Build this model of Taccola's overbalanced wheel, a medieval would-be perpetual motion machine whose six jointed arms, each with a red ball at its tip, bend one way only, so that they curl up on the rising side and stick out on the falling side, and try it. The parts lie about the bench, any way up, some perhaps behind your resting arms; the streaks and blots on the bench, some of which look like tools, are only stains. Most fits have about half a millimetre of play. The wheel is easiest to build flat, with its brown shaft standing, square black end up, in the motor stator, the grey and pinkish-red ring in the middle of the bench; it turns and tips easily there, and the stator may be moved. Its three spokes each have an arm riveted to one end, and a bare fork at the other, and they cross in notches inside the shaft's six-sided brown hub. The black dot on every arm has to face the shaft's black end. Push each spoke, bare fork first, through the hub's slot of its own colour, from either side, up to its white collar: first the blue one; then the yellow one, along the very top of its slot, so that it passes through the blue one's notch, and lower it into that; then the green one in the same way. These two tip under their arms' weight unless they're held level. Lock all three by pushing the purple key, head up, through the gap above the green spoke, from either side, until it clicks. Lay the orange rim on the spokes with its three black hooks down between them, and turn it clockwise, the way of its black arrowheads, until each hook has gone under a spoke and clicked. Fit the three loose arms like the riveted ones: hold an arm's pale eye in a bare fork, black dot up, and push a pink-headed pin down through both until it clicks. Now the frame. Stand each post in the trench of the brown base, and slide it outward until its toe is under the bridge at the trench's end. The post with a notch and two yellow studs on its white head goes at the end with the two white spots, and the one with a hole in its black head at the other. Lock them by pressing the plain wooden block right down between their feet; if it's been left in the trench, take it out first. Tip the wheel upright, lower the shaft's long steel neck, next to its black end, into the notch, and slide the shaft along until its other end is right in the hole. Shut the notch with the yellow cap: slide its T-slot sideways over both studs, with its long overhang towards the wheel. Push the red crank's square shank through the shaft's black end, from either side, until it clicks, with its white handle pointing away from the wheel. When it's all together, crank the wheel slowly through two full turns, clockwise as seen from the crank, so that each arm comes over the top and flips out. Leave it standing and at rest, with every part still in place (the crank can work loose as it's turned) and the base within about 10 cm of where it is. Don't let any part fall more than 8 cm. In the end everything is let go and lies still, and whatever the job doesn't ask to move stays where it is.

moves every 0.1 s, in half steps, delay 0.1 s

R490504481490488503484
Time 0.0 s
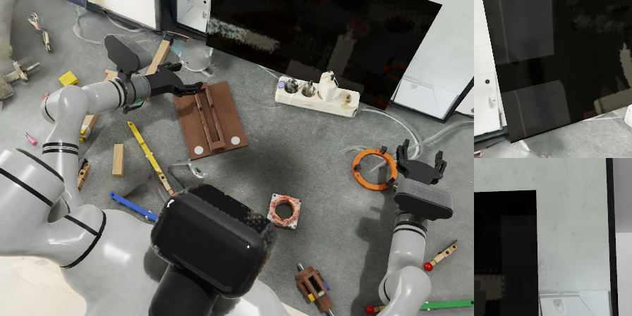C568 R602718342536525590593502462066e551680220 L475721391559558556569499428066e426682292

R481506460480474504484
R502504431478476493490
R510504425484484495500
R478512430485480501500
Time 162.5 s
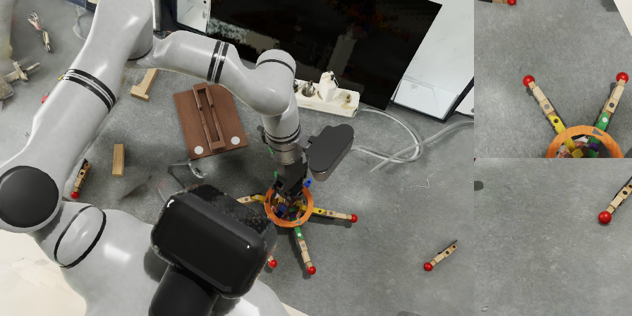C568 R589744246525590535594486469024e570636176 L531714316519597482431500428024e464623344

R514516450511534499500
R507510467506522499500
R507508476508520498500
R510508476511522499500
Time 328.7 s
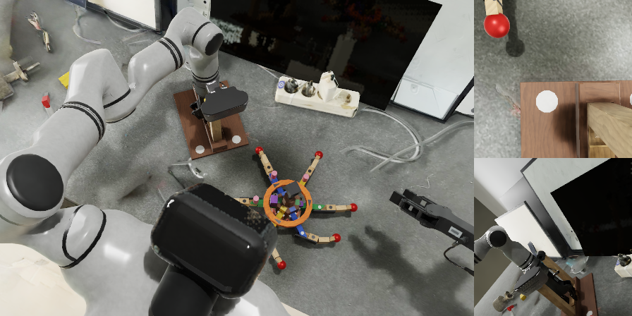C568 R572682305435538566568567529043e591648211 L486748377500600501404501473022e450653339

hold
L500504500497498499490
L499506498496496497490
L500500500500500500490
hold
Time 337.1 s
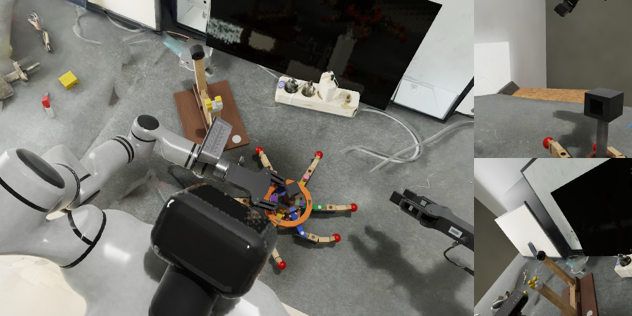C568 R572682305435538566568567529043e591648211 L530728317591525466465500407037e431678310

L514504492
L511502494
L505502497498500501463
L504502498498500501463
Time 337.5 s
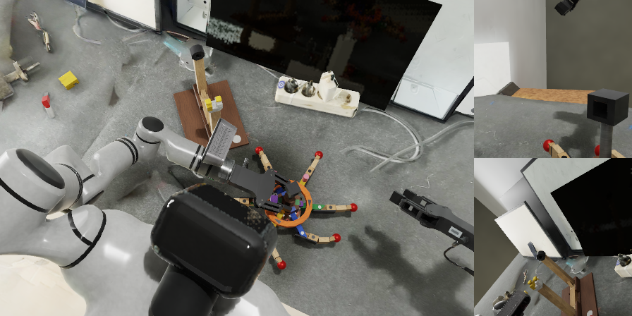C568 R572682305435538566568567529043e591648211 L532729316591525466465500407031e432678310

L502502499501500502475
L502502499501500502475e494498506
L499502498500500500475
hold
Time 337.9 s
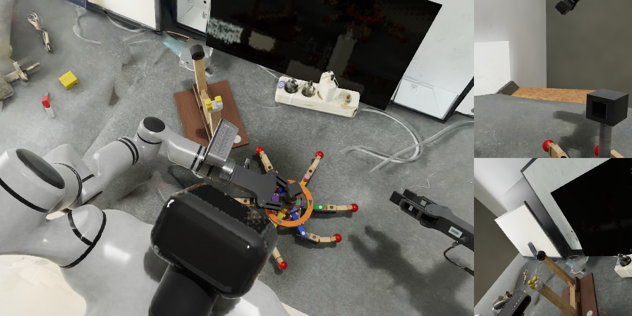C568 R572682305435538566568567529043e591648211 L533729316591525466465500406026e432678310

hold
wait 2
L500480500
L500460500
L501442502
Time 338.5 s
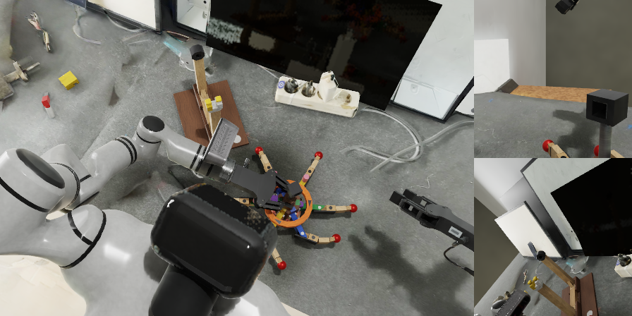C568 R572682305435538566568567529043e591648211 L533727316590526465464499407026e429678310

L501440502
L497416504509498495490
L497392504517496493490e430478501
L491382509520494494490e425470508
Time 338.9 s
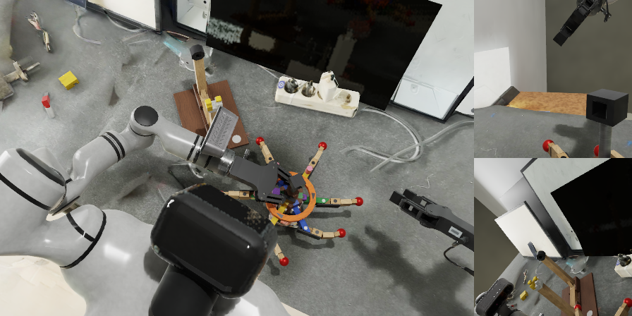C568 R572682305435538566568567529043e591648211 L533712316591526467465503406026e421676308

L484384513520494496490
L480388518524494494490
L475388518524494494490
L468392524525492496490
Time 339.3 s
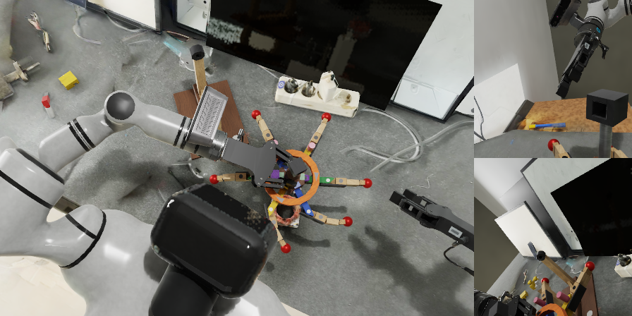C568 R572682305435538566568567529043e591648211 L529689317593528474469517407026e408670311

L463392529527492495490
L457404543528492497490e446436527
L454412554528494497490e450432525
L445418563527492499490
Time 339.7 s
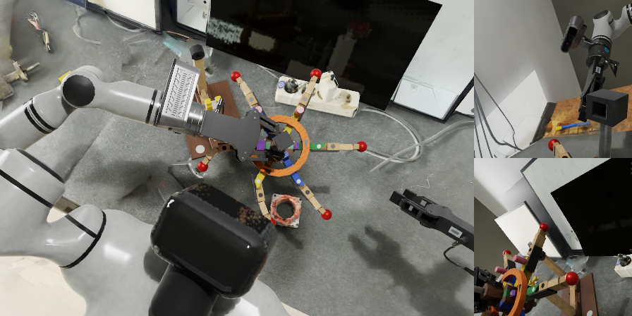C568 R572682305435538566568567529043e591648211 L521669325594530485474536410026e397659314

L442422561527492499490
L433428552527494499490
L427430546528492501490
L431446537526492502490
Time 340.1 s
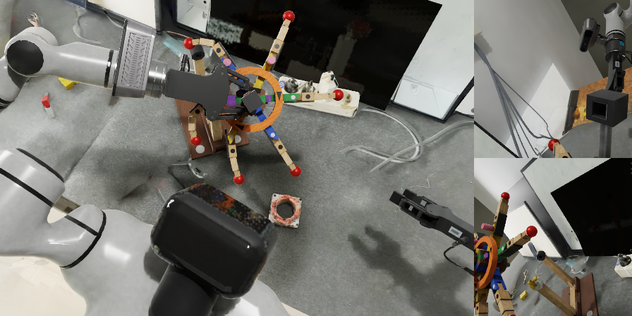C568 R572682305435538566568567529043e591648211 L508653338595531496479553418026e389648314

L438460524525494500490
L445466520521494500490
L443472528524490503490e474478455
L439480530530490502490e476484447
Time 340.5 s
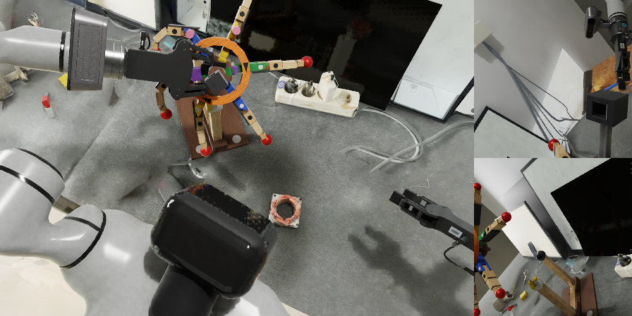C568 R572682305435538566568567529043e591648211 L495645344594533507481568429026e383644307

L456490519522494502490
L460500526517492502490
L453506539527492504490
L459506538522492502490
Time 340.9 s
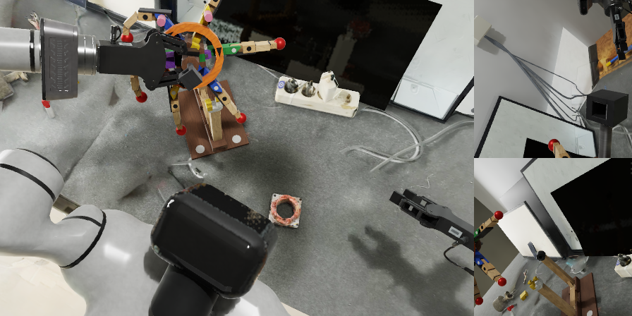C568 R572682305435538566568567529043e591648211 L485645349592535518481579442026e380642299

L465514537517494502490
L465522544522494504490
L461526550522492504490
L470534541522492504490
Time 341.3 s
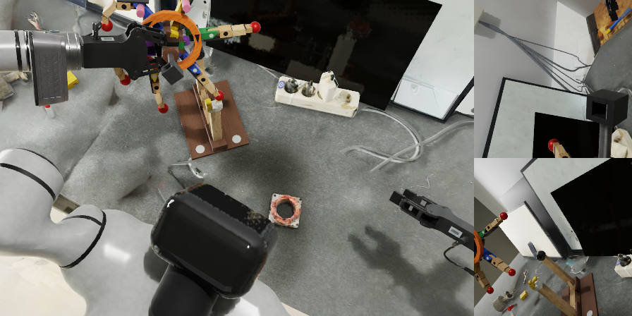C568 R572682305435538566568567529043e591648211 L476650358590535527479587455026e381647295

L476546540523492506490
L480546538522492504490e515530474
L489550531521492505490e519532467
L497558520519492506490
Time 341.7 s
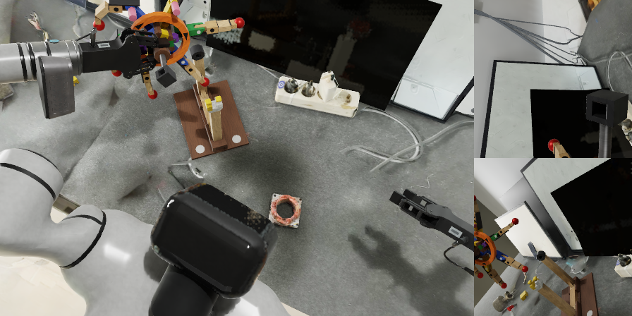C568 R572682305435538566568567529043e591648211 L471661366586535537475592469026e385654290

L505560513521494505490
L504532512514496501490
L510532506512496501490
L516548505515496503490
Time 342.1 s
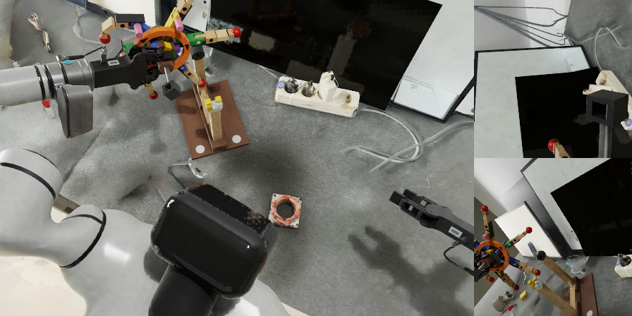C568 R572682305435538566568567529043e591648211 L471673368583535543471593480026e390661284

L523560501515496503490
L516530505512496501490
L527526508506496499490e521516489
L541536512507496501490e527520495
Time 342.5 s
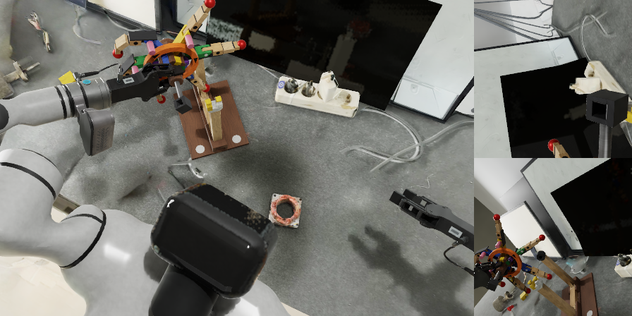C568 R572682305435538566568567529043e591648211 L475684368581535547467594487026e397668279

L543536509
L539522513
L539516513
L538512511
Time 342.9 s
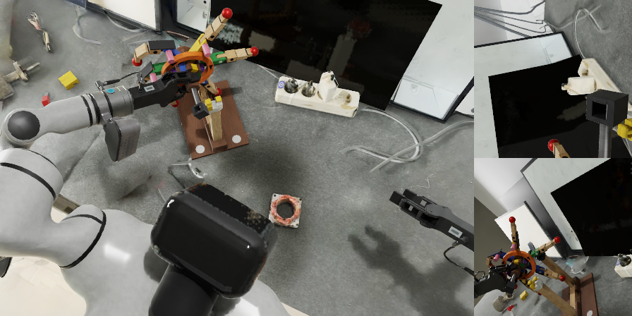C568 R572682305435538566568567529043e591648211 L482693369580535548466593488026e402671278

L531508511
L525502509
L514496506
L510496506e493496504
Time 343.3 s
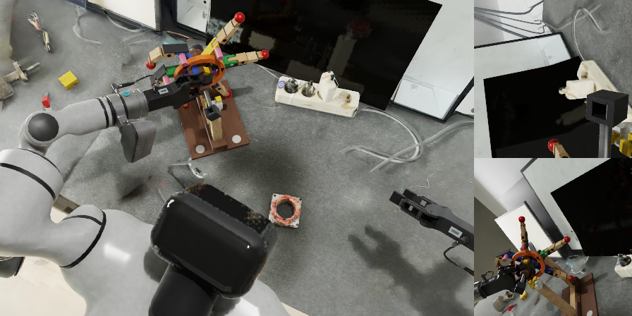C568 R572682305435538566568567529043e591648211 L487696370580535548466593488026e406674280

L510502506e490496503
L507504505
L506502506
L509500504
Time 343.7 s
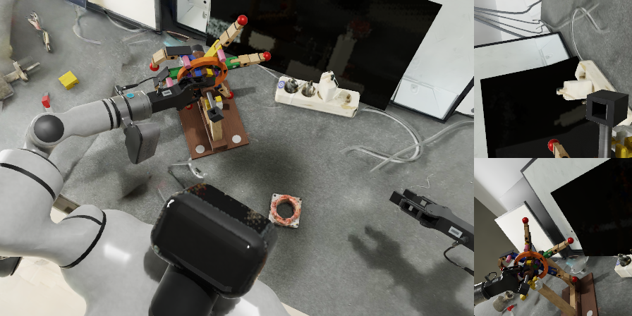C568 R572682305435538566568567529043e591648211 L488699371580535549466593488026e405673280

L512500505
L509494504
L506490503e494496501
L505488504e492496502
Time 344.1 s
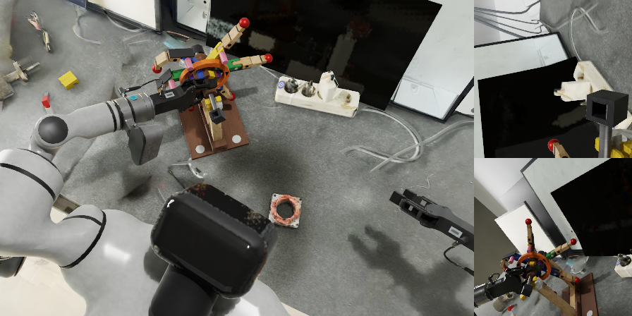C568 R572682305435538566568567529043e591648211 L490701371580535549467593488026e406674280

L500488504
L500488504
L502488504
L503488505
L503488505
L503488505
L502488504
L502488504
L503488505
L503488505
L503488505
L502488504
L502488504
L503488505
L503488505
L503488505
L502488504
L502488504
L503488505
L503488505
L503488505
L502488504
L502486508506498499490
L504482512510498497490
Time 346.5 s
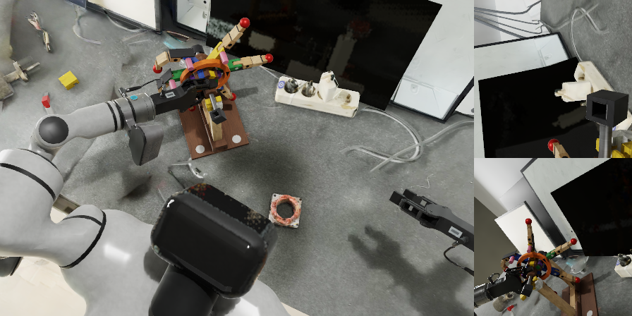C568 R572682305435538566568567529043e591648211 L490701371580535549466593488026e405674280

L505488509507500496490
L503498505
L502500504
L505500502e494496501
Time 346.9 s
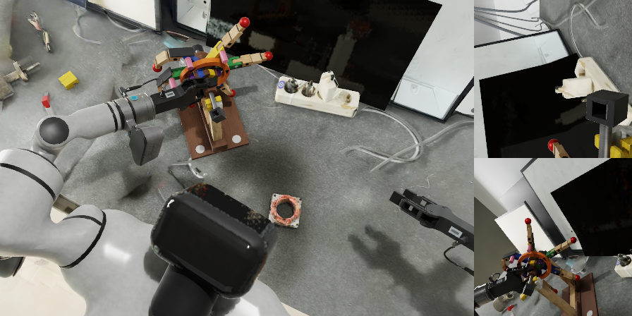C568 R572682305435538566568567529043e591648211 L490701372580533550466594492026e406674280

L504506503e492494502
L499506503
L500500504
L502502504
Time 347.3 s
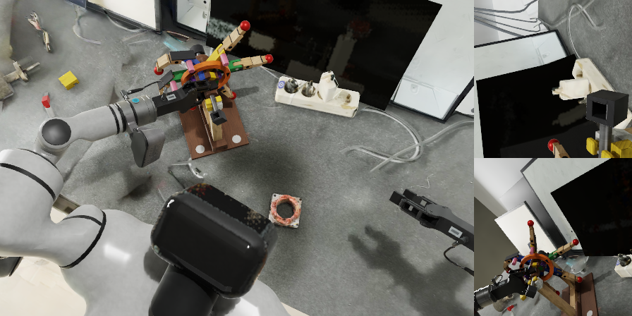C568 R572682305435538566568567529043e591648211 L490704372580533549466594491026e405674280

L502502504
L503494510
L501488515e489494513
L500488513e489494513
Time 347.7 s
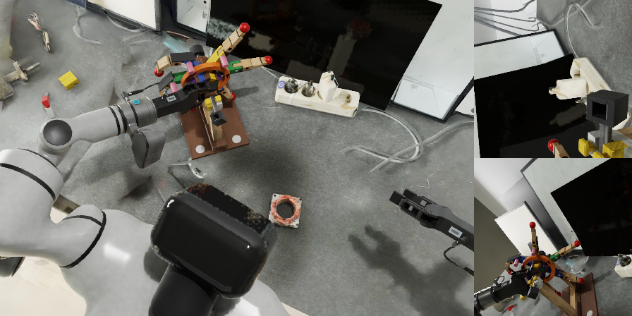C568 R572682305435538566568567529043e591648211 L490705372580533550467594491026e406674281

L499490514
L500490516
L499488514
L500490513
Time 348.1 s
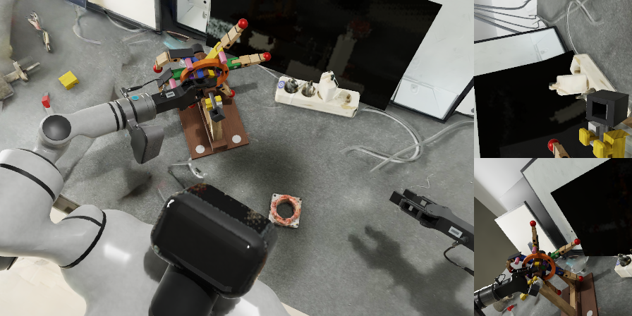C568 R572682305435538566568567529043e591648211 L489705374580533550467594491026e404673283

L500490516
L499490514
L500490509
L501490506
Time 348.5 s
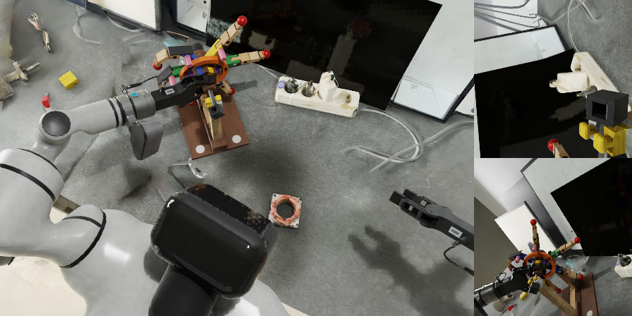C568 R572682305435538566568567529043e591648211 L489705376580533549467594491026e404673285

L501490506
L501490506
L501490506
L500490504
L500492504
L500492504
L502492504
L502492504
L501496502
L500500500499500498490
L500500500499500498514
L500500500500500500514
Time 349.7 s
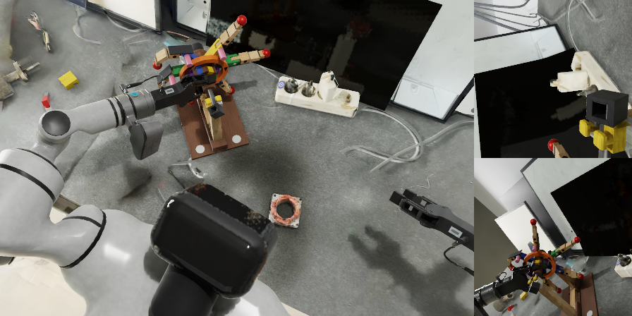C568 R572682305435538566568567529043e591648211 L489705376581532550467594491026e404673285

L500500500500500500512
L501506497
L500508496
L498508496
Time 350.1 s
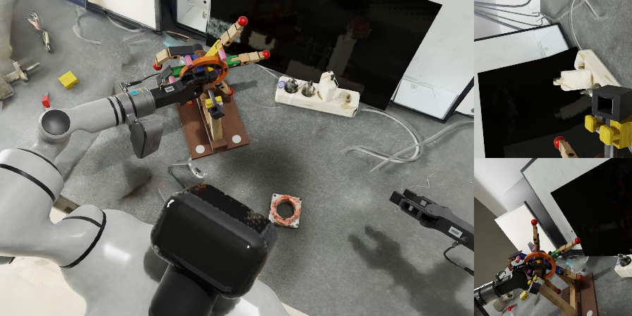C568 R572682305435538566568567529043e591648211 L489704377581531550468594492039e404673285

L498508496
L498508496
L500508496
L474498480
L450488466
L462494475
L464498471496498505522
L453494459496496509522
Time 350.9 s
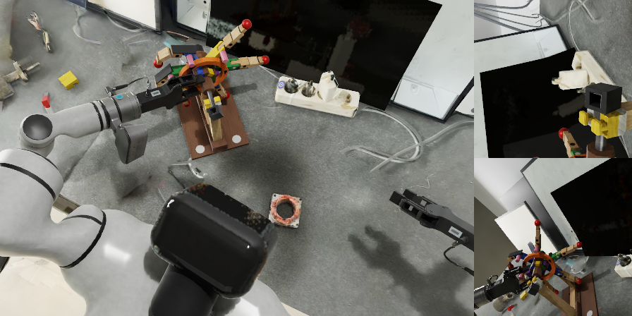C568 R572682305435538566568567529043e591648211 L482702373580532550468594491043e401670280

L451500463497496511513
L445510468494494514500
L436512469493492517500
L428514471493492522500
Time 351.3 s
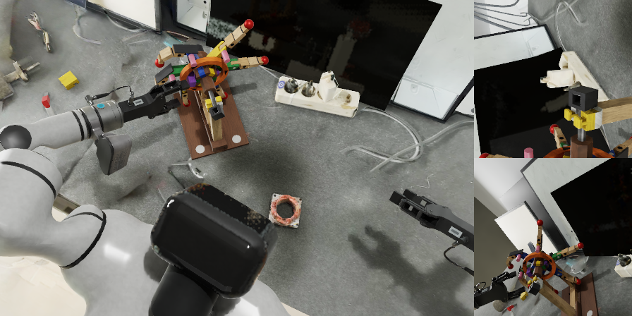C568 R572682305435538566568567529043e591648211 L472700366576539552461591488060e396665272

L456514481494494514500e478468476
L453518489496494514500
L439520492493492517500
L424524493493490522500
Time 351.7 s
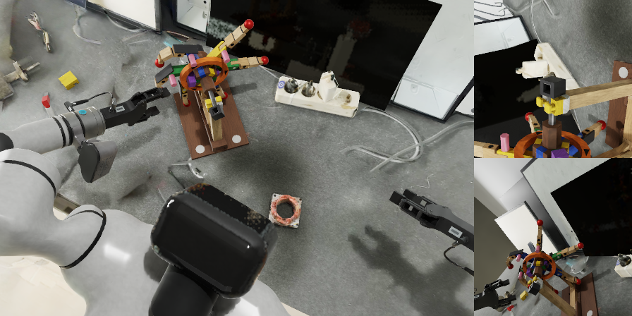C568 R572682305435538566568567529043e591648211 L461703363568549555452586482060e392658267

L453516493496496514500
L454520499494494514500
L441526504493492517500
L427528507493492522500
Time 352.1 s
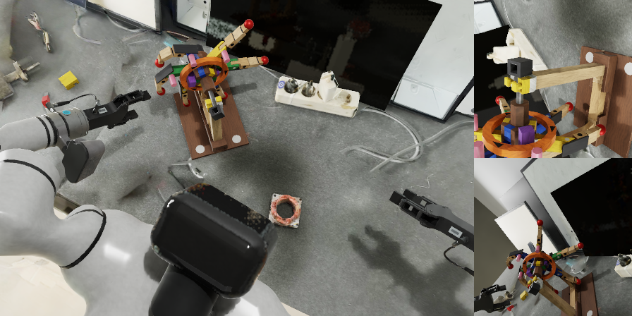C568 R572682305435538566568567529043e591648211 L451705363561557556446581477060e389654265

L454520502493494513500
L455520506496494514500
L440528511493492517500
L428532518493490522500e480476522
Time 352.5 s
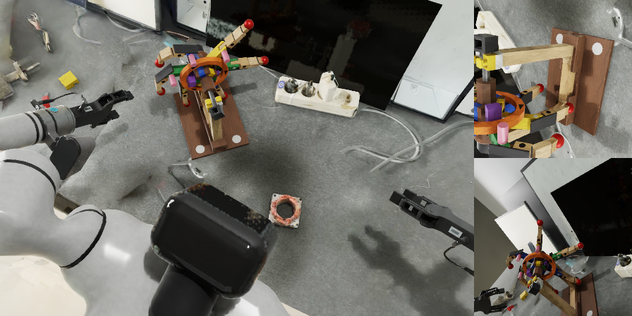C568 R572682305435538566568567529043e591648211 L439710366550565557437573471060e386650267

L457520509494494514500
L458520511494496514500
L445528520493494517500
L434532524493492522500
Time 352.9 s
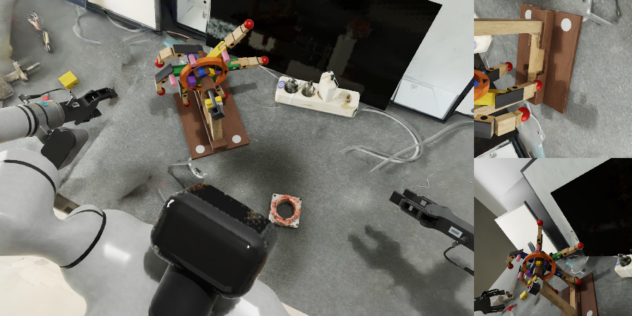C568 R572682305435538566568567529043e591648211 L428714370539572557432564465060e383647271

L462520514494494514500
L463522515494494514500
L449530523493492517500
L436532530493492522500
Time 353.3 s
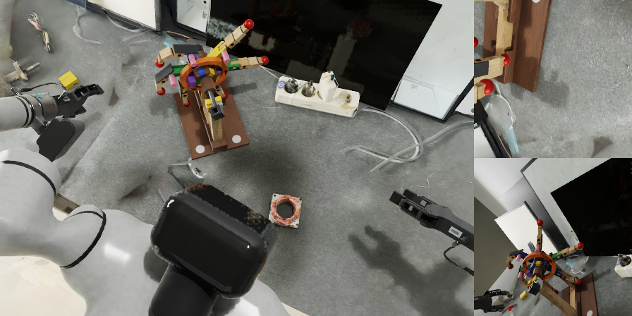C568 R572682305435538566568567529043e591648211 L418718374527578556427555459060e381647277

L463522515494496514500
L465522519494494514500
L452530528492492518500
L443530537491492521500
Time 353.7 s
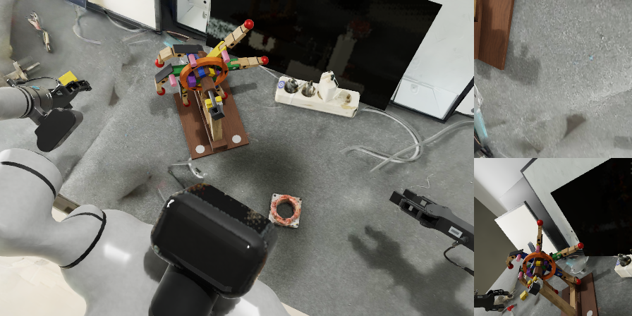C568 R572682305435538566568567529043e591648211 L409723380515583554424544453060e381648284

L467518522494494514500
L469520526494494514500
L457530534492492518500
L449528545492490523500
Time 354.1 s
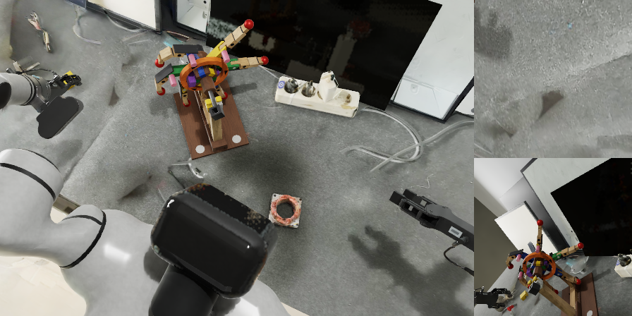C568 R572682305435538566568567529043e591648211 L400728386502586550422533446060e383649294

L474516528496496514500
L479516532494496514500
L468524538491490521500
L476518545492492520500
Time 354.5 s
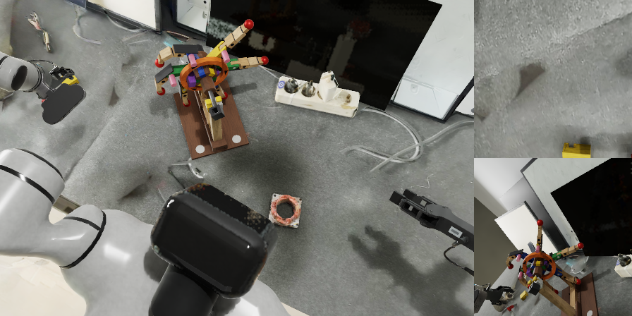C568 R572682305435538566568567529043e591648211 L393732394488588546422521441060e386651305

L487512532495496512500
L494510523495496512500
L498510522495494512500
L504508520496496509500
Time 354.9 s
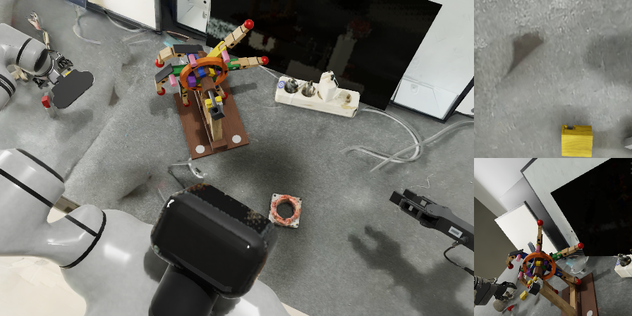C568 R572682305435538566568567529043e591648211 L390734401478588542423511437060e393652316

L501508515496496509500
L499508512496496509500
L501506511497498506500
L498506510497498506500
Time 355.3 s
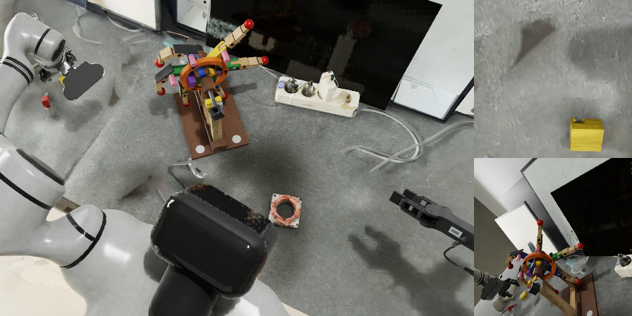C568 R572682305435538566568567529043e591648211 L391735405472587540424505435060e398653323

L496508509497498506500
L499506507497498506500
L499504503
L498504496
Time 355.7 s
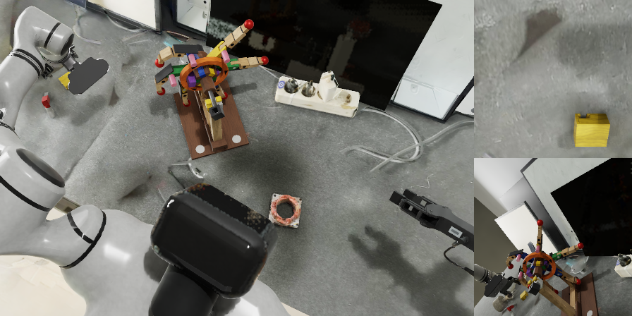C568 R572682305435538566568567529043e591648211 L391735408468587539425502434060e402653327

L494504492
L494504492
L496504493
L496504493
L494504494
L494504494
L494506494
L494506494
L496504493
L497504495
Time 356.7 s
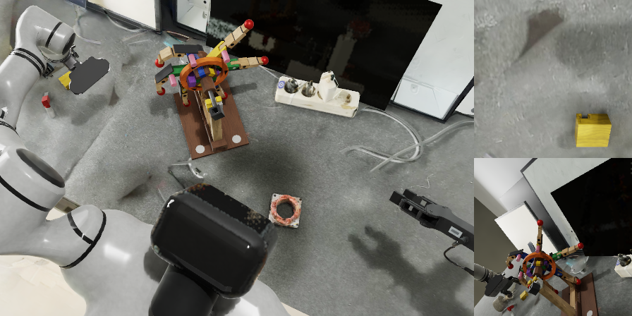C568 R572682305435538566568567529043e591648211 L391736408468587539425502434060e402653327

L495504496
L494504494
L496504493
L497504495
L494504494
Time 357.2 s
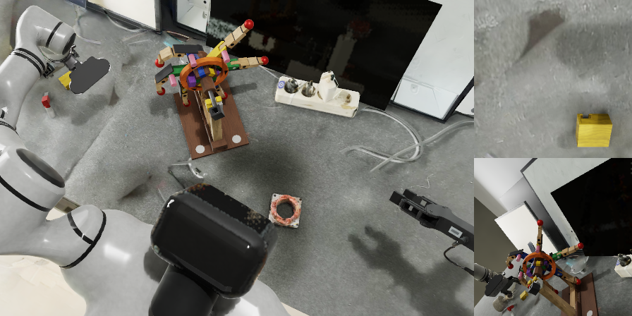C568 R572682305435538566568567529043e591648211 L391736408468587539425502434060e402653327

L494504494
L494504494
L494504494
L494504494
L495504496
L496502497
L499502498
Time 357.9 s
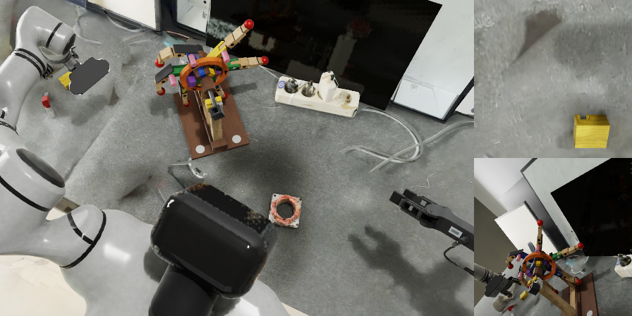C568 R572682305435538566568567529043e591648211 L391736408468587538425501434060e402653327

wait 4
L503522494
L508540489
L509544486
L504536495
